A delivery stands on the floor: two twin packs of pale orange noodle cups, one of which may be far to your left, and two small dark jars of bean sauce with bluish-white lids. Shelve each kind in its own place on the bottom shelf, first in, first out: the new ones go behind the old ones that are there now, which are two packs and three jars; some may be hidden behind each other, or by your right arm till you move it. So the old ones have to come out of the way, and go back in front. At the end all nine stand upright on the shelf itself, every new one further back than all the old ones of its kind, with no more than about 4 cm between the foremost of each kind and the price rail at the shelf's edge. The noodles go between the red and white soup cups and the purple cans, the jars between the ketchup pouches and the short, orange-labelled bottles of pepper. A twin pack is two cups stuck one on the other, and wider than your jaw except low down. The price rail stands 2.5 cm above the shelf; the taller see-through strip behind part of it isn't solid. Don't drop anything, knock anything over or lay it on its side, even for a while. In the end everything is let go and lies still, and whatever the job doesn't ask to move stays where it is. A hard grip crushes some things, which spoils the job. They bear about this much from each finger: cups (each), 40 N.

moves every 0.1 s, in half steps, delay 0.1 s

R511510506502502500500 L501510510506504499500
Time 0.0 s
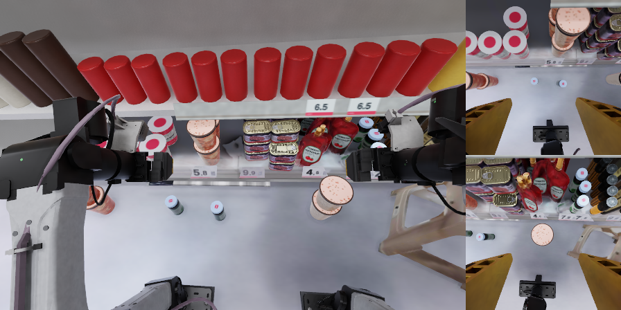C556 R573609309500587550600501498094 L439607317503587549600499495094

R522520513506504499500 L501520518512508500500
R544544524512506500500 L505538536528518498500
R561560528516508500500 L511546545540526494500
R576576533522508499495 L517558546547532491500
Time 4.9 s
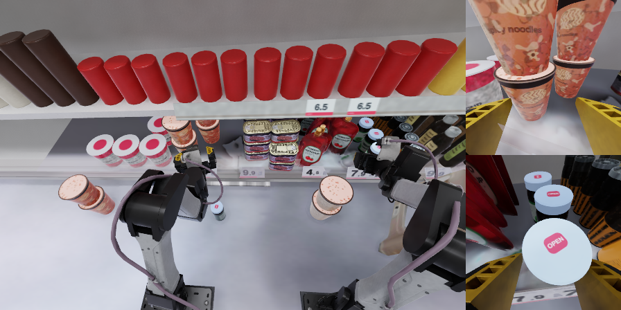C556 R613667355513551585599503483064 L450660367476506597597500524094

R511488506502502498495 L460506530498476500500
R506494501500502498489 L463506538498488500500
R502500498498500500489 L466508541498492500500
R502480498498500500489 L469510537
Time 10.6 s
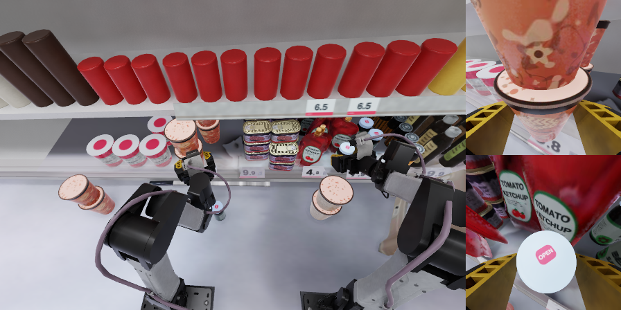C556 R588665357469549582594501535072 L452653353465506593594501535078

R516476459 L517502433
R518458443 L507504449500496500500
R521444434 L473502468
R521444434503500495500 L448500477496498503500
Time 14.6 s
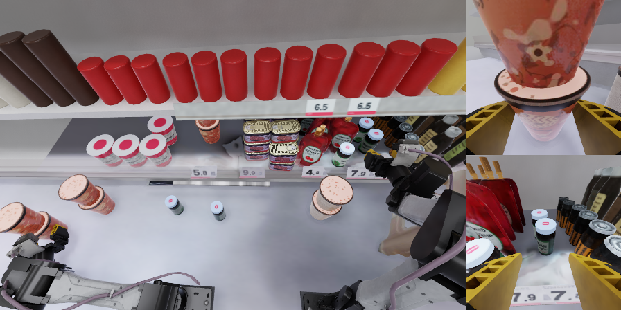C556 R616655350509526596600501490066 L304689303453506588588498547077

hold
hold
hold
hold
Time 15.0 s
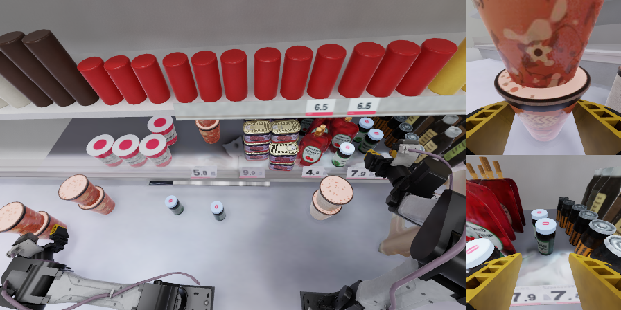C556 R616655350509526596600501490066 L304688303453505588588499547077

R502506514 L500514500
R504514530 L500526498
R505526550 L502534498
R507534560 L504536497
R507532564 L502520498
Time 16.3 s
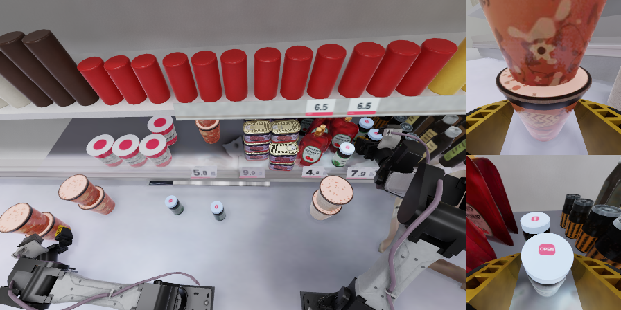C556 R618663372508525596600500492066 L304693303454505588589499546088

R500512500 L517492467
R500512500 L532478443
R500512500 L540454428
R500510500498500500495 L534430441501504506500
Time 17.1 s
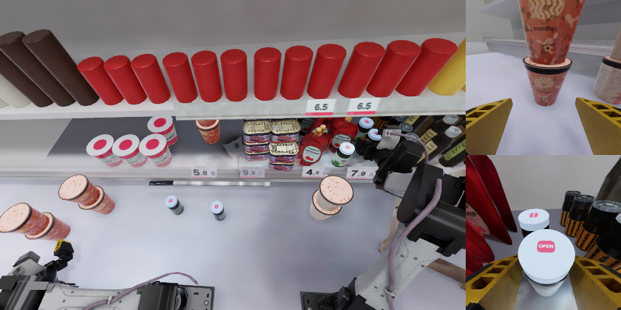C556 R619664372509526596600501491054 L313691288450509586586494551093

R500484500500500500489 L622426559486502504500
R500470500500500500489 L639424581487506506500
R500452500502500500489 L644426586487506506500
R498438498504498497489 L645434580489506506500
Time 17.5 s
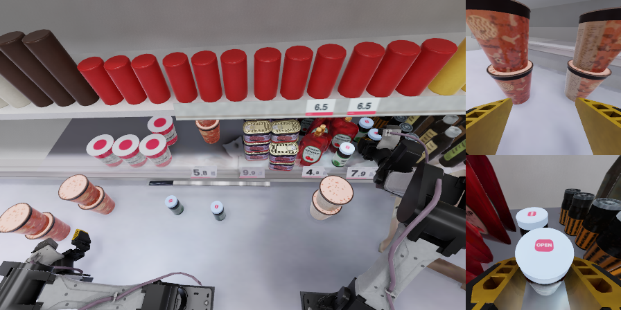C556 R619665372509528596599502490042 L334684297453515587587494549093

R498426498506498497495 L646440576490506503500
R497420496509498495495 L646444574492506503500
R499414494513500494495 L648446574492508503500
R500412486515500492505 L649448569494510503500
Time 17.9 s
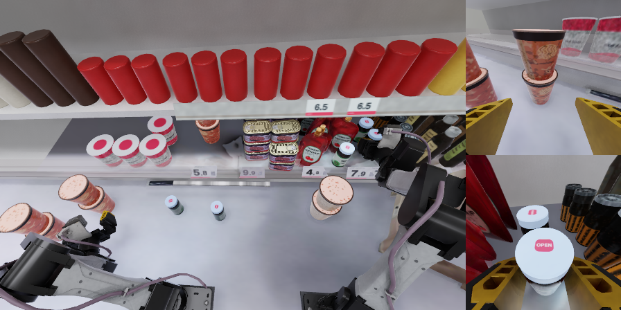C556 R618665371508533594599504490042 L360677312460520589591496542093

R499408476515498492500 L651448563497510505500
R496412460515498492500 L652450557501510504500
R495418452515498492500 L651454553502510502500
R497424450513498492500 L652456547504510499500
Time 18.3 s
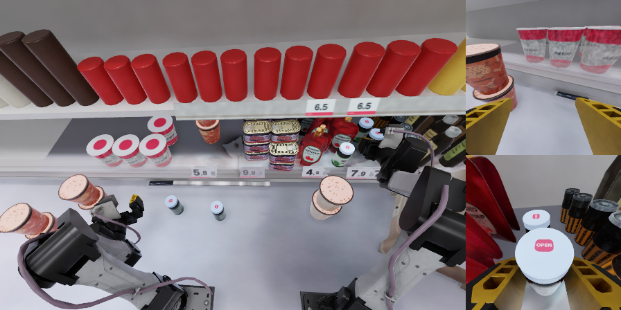C556 R617661368509533594599504489042 L387670325471522593595500530093

R500426456515498492500 L652454543506508499500
R499424466515496490500 L651454535508508501500
R496428472515494490500 L648456529510506499500
R497430480515494490500 L645458521510506499500
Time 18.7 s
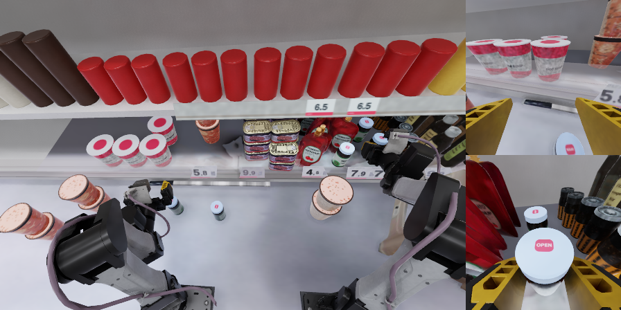C556 R617660362510533594599505488042 L416663335485519597599501515093

R496434486515494490500 L644458518512504498500
R496438488515494490500 L639462512510502499500
R498438488515494490500 L635466513510500499500
R499438490515494490500 L615458516514496498500
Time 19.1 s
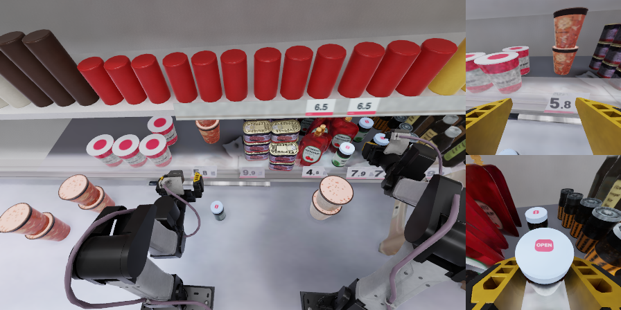C556 R617659362510533594599505488042 L446659341498515599600501502093

R499436490515496490500 L600454522516492496500
R499440494513496490500 L569470518510484497500
R497456496509496493500 L549484515506482497500
R498480498505498495500 L516494526504480497500
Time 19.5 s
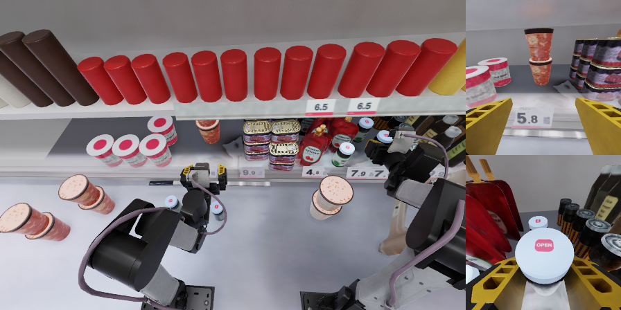C556 R617653361509528596599502490042 L466652345501507600600501499093

L498498541502484498500
R500508498 L487502575500488498500
R502506500 L489504603500494498500
R502504500 L488504609
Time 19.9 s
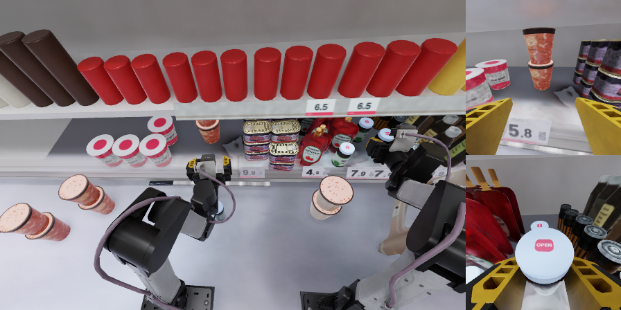C556 R617651360509526596600501491042 L467652355493506600600501507093

R502504500 L496502600
R502504500 L505500574500506498500
R502504500 L508498555500506498500
R502504500 L508500527500506500500
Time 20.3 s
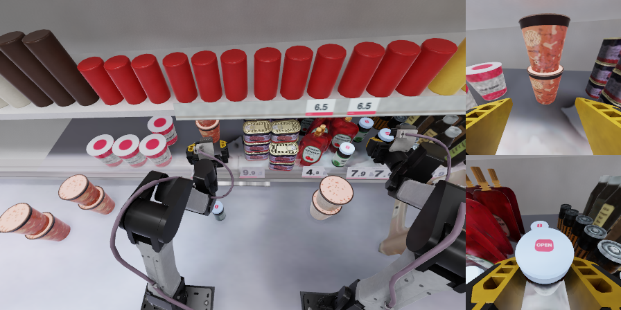C556 R617651360509526596600501491042 L464653371490505599599501510093

L508500511
L506500501
L506496501
L506496501
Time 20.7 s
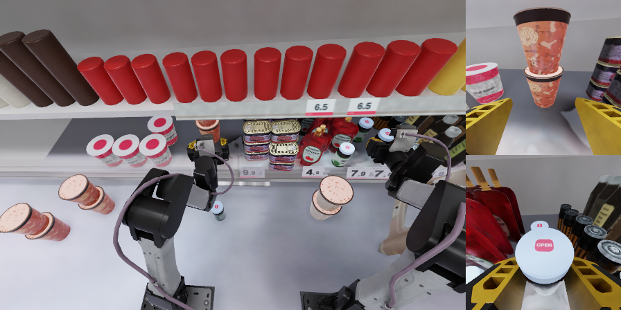C556 R617651360509526596600501491042 L465654374491506599600501509093

L504496501
L504496499
L502496500
L502496500
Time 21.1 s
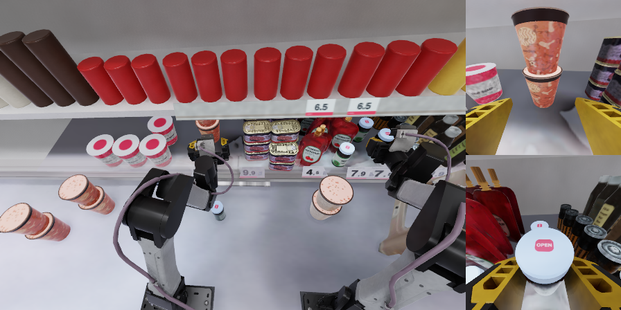C556 R617651360509526596600501491042 L465654374492506600600501508093

L500496500
L500494500
L500494500
L500494500
L500494500
L500494500
L500494500
L500494500
L500494500
L500494500
L500494500
L500494500
L500494500
L500494500
L500494500
L500496500
hold
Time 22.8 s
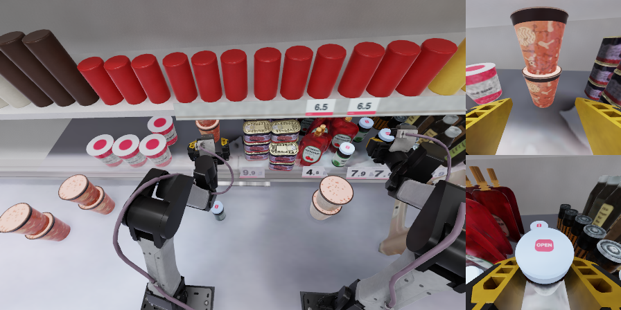C556 R617651360509526596600501491042 L465654374492506600600501508093

hold
hold
R498496488 L496510517
R498490474 L493520533
R496482448 L490538554
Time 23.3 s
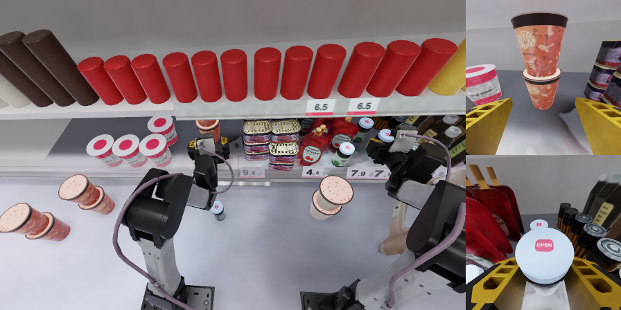C556 R617652359509527596599501490042 L465652375492504600600500508093

R492460430 L487572565492502501500
R486448417507494495500 L492580568488504502500
R479448414509492493500 L496570567488504502500
R477464423507490495500 L501554561490504501500
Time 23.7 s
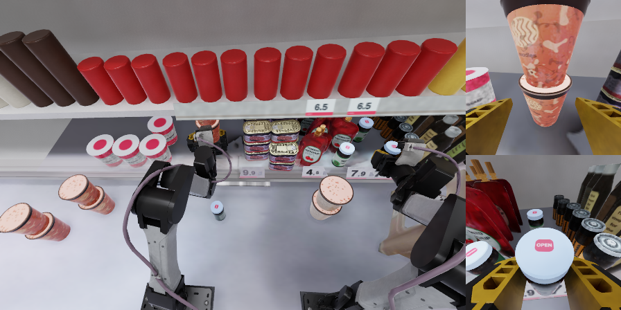C556 R618653347512529595599503486042 L463655386491503600600499509093

R474476435505490495500 L502546556492504501500
R474476459505494495500 L501548546492504501500
R474472473503500493500 L498552539490502501500
R458462490503504493500 L497554523490502501500
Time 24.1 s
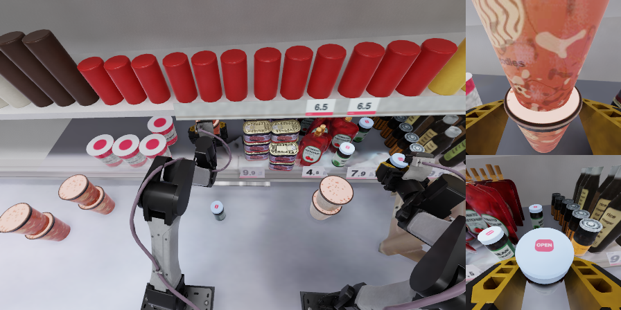C556 R616653336513529595599504486042 L463654396492502600600499508093

R449454495503512493500 L499554510490502501500
R416446506503514495500 L498554502490502501500
R396440509504514497500 L500554502490502501500
R382438509508516499500 L500554500490502501500
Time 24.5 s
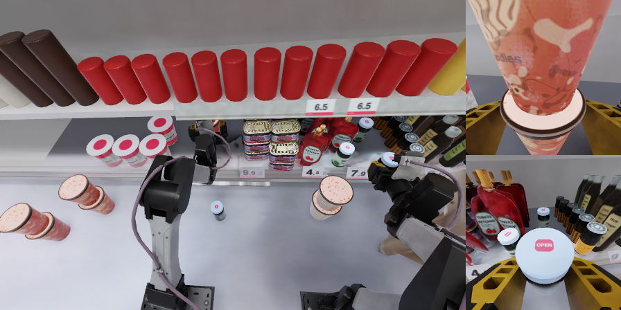C556 R605648335516529594599501483042 L463654398492502600600499508093

R380438509510518499500 L498554500490502501500
R380448505510518499500 L500544498490502501500
R383458501508520501500 L500526498
R388476494508522501500 L500510500498500500495
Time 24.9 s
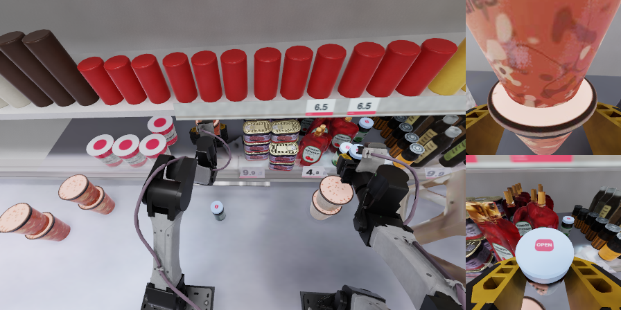C556 R579640339515526596599499485042 L463660398492505600600500508093

R392488491508524501500 L500506500498500500495
R405508485506526499500 L498504502498500500489
R419522485504526499500 L498500502500500500489
R435556483500528500500 L500482502500500500489
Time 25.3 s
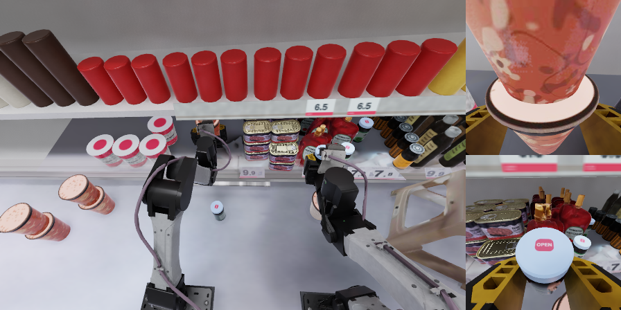C556 R555639338516523596599499484042 L463661398493506600600500508084

R443578482498530500500 L498466502500500500489
R450602479496530501500 L499454496500500500489
R458618478494530501500 L500440488502500500495
R473632478494530501500 L501442464504500499495
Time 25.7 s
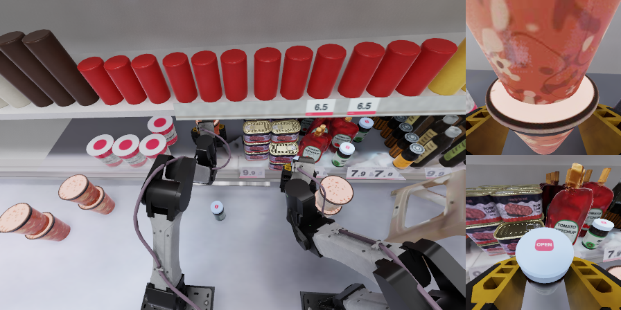C556 R541653337522524595597499478042 L463661398493509599600501507081

R482636476496530501500 L503442439506500499495
R495628479500528500500 L506444414508500499505
R500616484502528500500 L508444402512498498500
R503592493506524499500 L514444401512500498500
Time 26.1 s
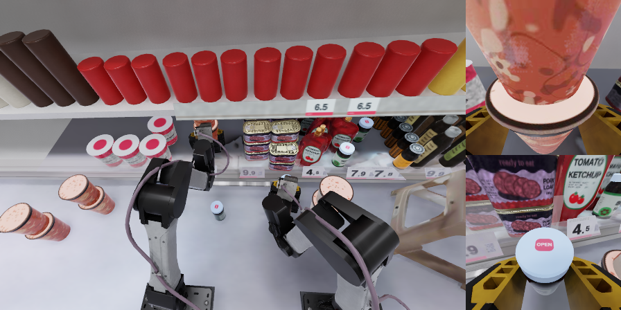C556 R536678334531528591595497469042 L462660389493512599600502507081

R502570502508520501500 L516444403512498498500
R502544502508516501500 L509442422512496498500
R502530500506512499500 L505444439514496498500
R500510500508510499500 L501444464514494496500
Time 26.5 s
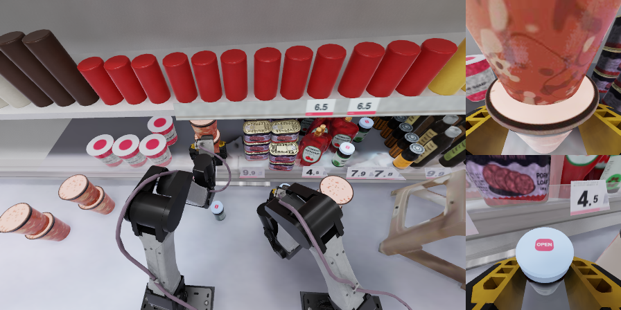C556 R537691333536528589593497463042 L464660375495513599600502505081

R498500502506508499500 L499446478514494496500
R498496500506506499500 L500444486514496496500
R498494500506506499500 L500446488514496496500
R500496500504506497500 L500444488514496496500
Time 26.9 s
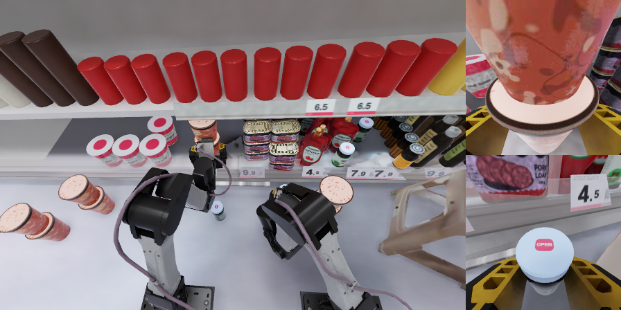C556 R537692333537527589593499462042 L464660373494513599600502506081

R500498498504506497500 L501446490514496496500
R500498498502506498500 L501450492514498496500
L499468496510498499500
L499490496
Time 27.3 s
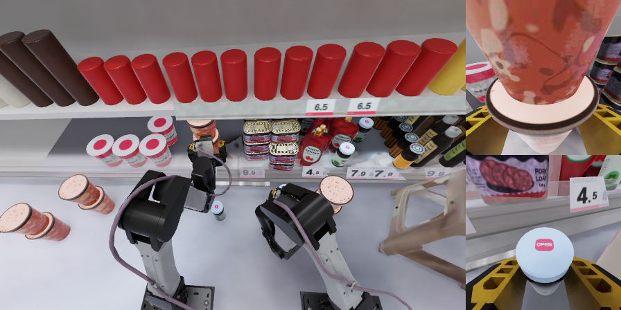C556 R537692333539526589592499460042 L464653372493507600600500507081

hold
hold
hold
hold
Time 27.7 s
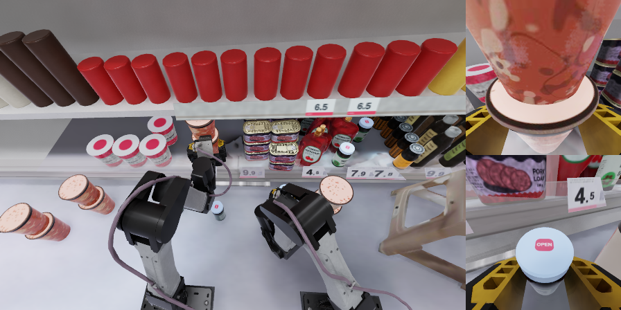C556 R537692333540526588591498459042 L464653372492506599600500508081

hold
R498508502 L502500484
R498518502 L505500467
R498526500 L504498471
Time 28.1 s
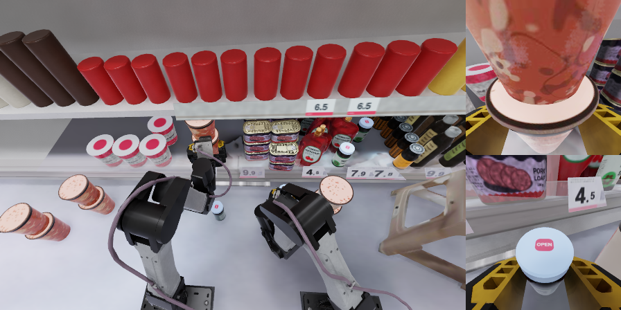C556 R537692333540525588591499459042 L464653370492506599600500508081

R500530498 L502494488
R500520498 L498494498
R500510498 L496496501
R500506498 L498496500
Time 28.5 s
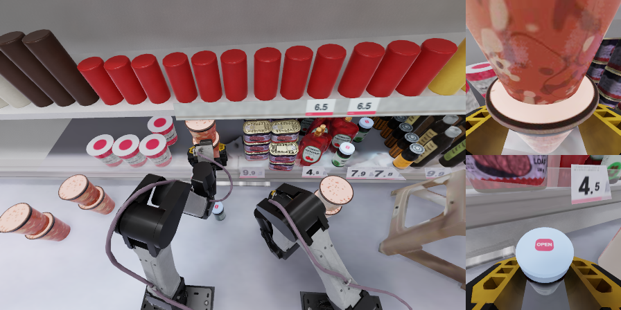C556 R537696333540525588591498459042 L465653367493507600600501507081

R500506498
R500506498 L498496488
R500506498 L501496476
R500506498500498500540 L502498459
R500506498500498500540 L505498449
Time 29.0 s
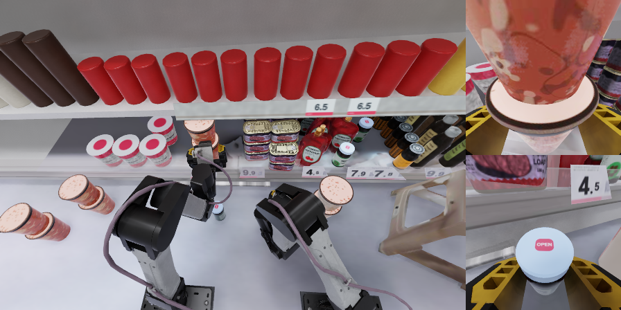C556 R537696334540525588591500459052 L465653365492506600600500508081

R496498484495498497522 L505500437
R490490473495498497500 L504500431
R481468452 L504502427
R477444439 L503502425
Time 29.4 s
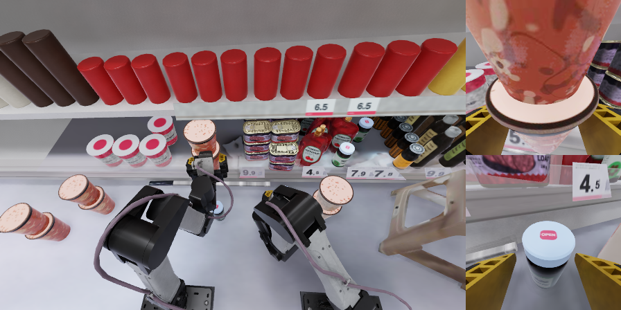C556 R535696331540526588592496460083 L466652353494505600600500506081

R480438444507502507500 L498504442498500500500
R487446453509504509500 L490504459498502500500
R499456466505504507500 L460500473
R502456471503500508500 L436498477
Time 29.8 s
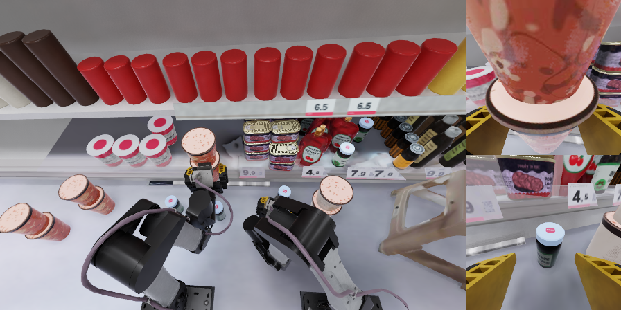C556 R530689323538526589592495462083 L465651343494505600600501506081

R508426487503498508500 L396492479500498500500
R514404498503496506500 L376494478500496500500
R528374514505496503500 L363498475498494500500
R542366526502494500500 L365502473496496503500
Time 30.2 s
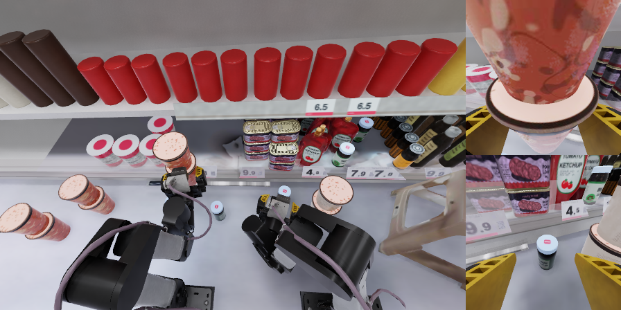C556 R530676321537525590593500462083 L443648339484503599599499516081

R568372535499492494495 L368508469494496501500
R578382537497490490495 L372516466492498501500
R592408537492486487492 L375522462492498499500
R596424537492482489495 L375526460492498499500
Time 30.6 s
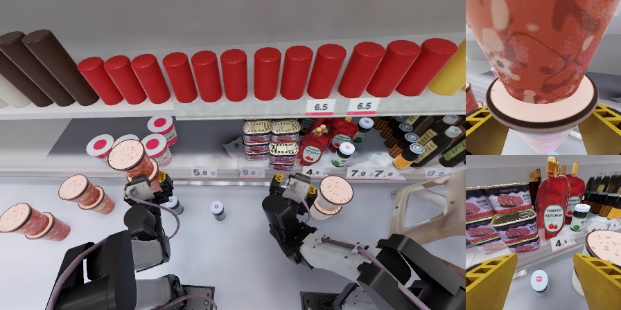C556 R542652328539521589591504459077 L414646331469502595595499531081

R606444537493478491494 L377534457492496497500
R610460537493474491500 L373534460494496499500
R616486534491470493495 L369528458496496501500
R613502530489466495500 L366530453496494499500
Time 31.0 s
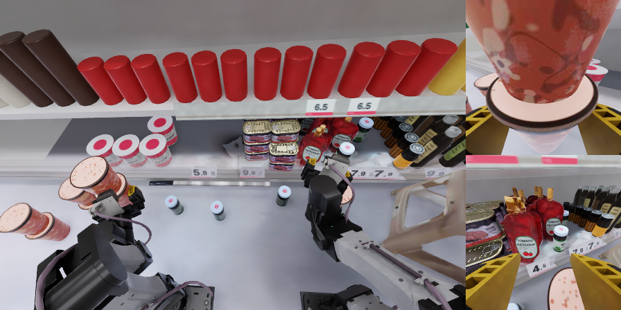C556 R567642333542521588590503456069 L390650320456505590590499544081

R611518524492462497500 L369536444496494499500
R604524523495458497500 L370540438496496499500
R600536524495452497500 L369546432498496498500
R596540522498450498500 L370550428498496498500
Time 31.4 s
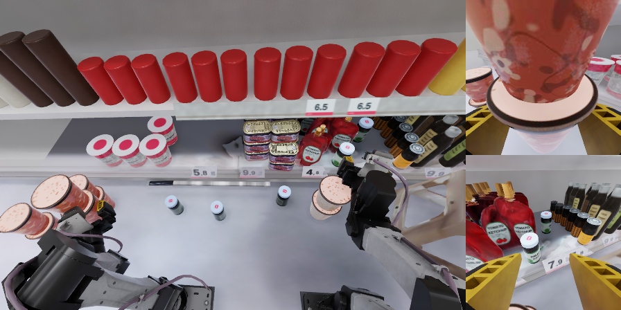C556 R594646335540525588591501459067 L365655308445506583584499555081

R574532524506444497500 L374554423498496498500
R556528524509442495500 L375556421498496498500
R522518523513442494500 L377564417498496498500
R499506520515444494500 L378572415499496496500
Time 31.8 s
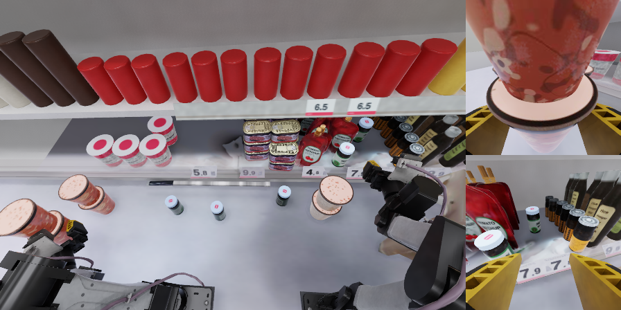C556 R614654337526524594596502473067 L341660293437505578578500563081

R483494535514454496500 L382578414499498496500
R481490547510466497500 L386582413501498496500
R485488575506478497500 L402586425
R488490599503484495500 L420590437501504494500
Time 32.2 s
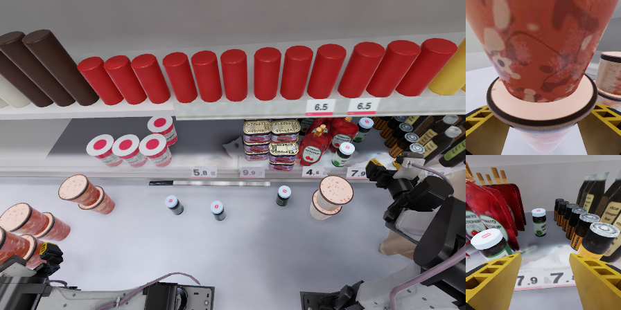C556 R615655343511519598599502489067 L320669277432504573573501568081

R491494602502490498500 L450592461501508494500
R499502591 L473590478501510494500
R505504564 L491584491501512494500
R507502548 L499576496501510494500
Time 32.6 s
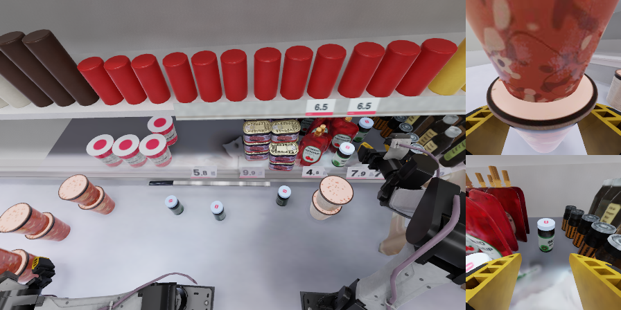C556 R613654360505517598600500495067 L311680270432505573573500568081

R503502524 L504556497501508496500
R502502512 L503540495499506496500
R499504504 L501530496
R497502505 L501526494
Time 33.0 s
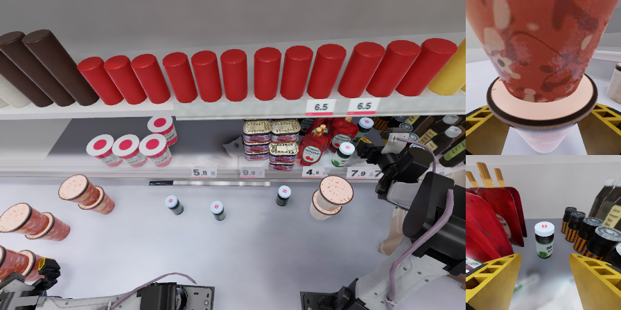C556 R614654364507517598600500493067 L311685271433505574574499567081

R496502503 L501526494
R496502503 L501526494
R494502503 L501526496
R494502501 L504524497
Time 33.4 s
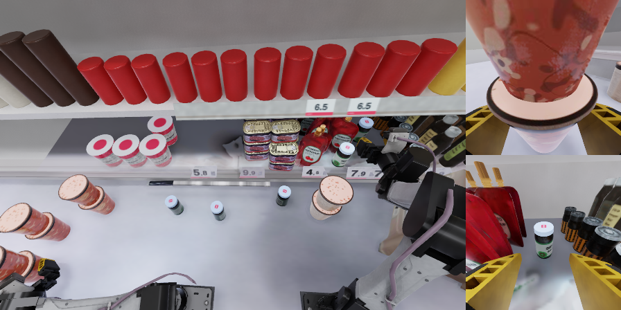C556 R615654364507517598600500493067 L310685270434505575575500566081

R496502501 L502514502
L500504500
hold
hold
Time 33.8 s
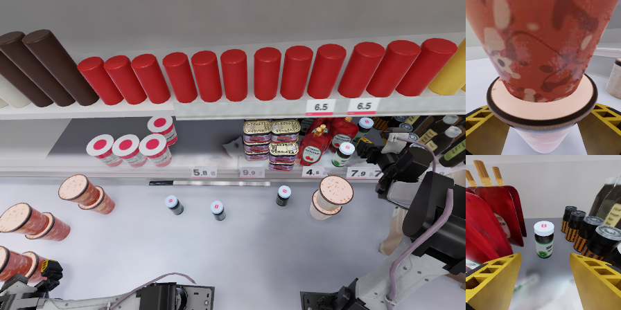C556 R615655364506517598600500493067 L311688270435506576576498565081

hold
hold
hold
hold
